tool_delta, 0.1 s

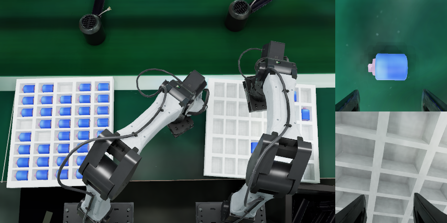R 259 970 291, 0 100 1, 15 1 -99, 48. L 20 1002 231, -1 100 -4, 55 -2 -84, 61. Camera 1060, 0 97 26, 100 0 0

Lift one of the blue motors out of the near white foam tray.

R546495498500500505499 L507499498503501505499
